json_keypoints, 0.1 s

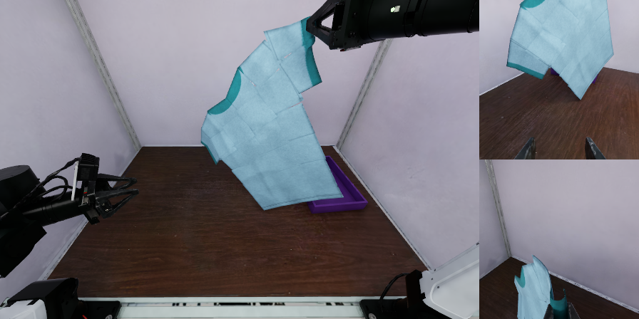R 278 -122 570, 86 50 -14, 51 -86 5, 11. L 209 267 255, 50 -86 -9, -86 -51 1, 41. Camera -79 3 575, 78 0 -63, 0 -100 0
{"right": {"points": [175.2, -181.8, 586.0, 270.2, -108.7, 568.8, 286.1, -135.7, 570.5]}, "left": {"points": [148.3, 370.1, 265.4, 182.3, 251.5, 254.9, 234.9, 282.3, 254.5]}}

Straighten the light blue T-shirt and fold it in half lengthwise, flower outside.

{"right": {"points": [175.2, -181.8, 586.1, 273.1, -113.6, 569.3, 283.2, -130.8, 570.4]}, "left": {"points": [148.2, 370.0, 265.2, 182.6, 251.7, 254.7, 234.1, 281.8, 254.2]}}
